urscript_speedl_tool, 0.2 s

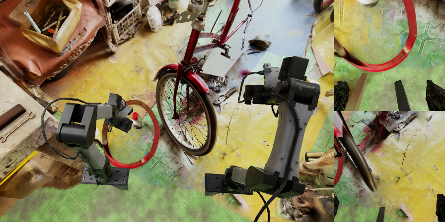R 346 626 384, 3 87 49, 100 -1 -4, 94. L -227 984 412, 11 98 13, 90 -4 -43, 76. Camera 1424, 1 89 45, 100 -1 0

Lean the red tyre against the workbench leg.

speedl(in_tool([0.000, 0.000, 0.000, 0.00, 0.00, 0.00]), a=5) # right
rq_move(0) # right
speedl(in_tool([-0.040, 0.032, 0.107, -0.04, -0.08, 0.14]), a=5) # left
rq_move(51) # left
